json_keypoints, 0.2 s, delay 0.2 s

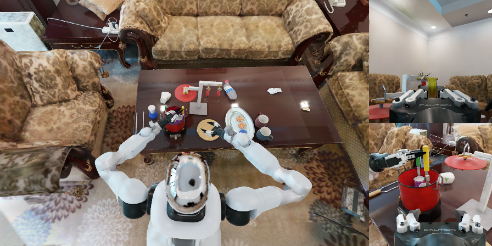R 545 -103 230, 56 68 -47, 77 -64 0, 69. L 632 60 293, 59 -76 25, -79 -61 1, 17. Camera -91 8 1405, 48 2 -87, 6 -100 1
{"right": {"points": [477.3, -184.9, 286.2, 510.5, -74.8, 229.7, 579.5, -131.9, 230.1]}, "left": {"points": [560.6, 151.7, 262.6, 617.3, 48.9, 293.2, 646.2, 71.2, 292.9]}}

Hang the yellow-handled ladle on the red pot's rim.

{"right": {"points": [477.2, -184.9, 286.1, 510.1, -74.6, 229.5, 579.7, -132.3, 229.8]}, "left": {"points": [556.2, 140.2, 244.7, 621.0, 43.3, 275.0, 636.7, 55.7, 274.4]}}
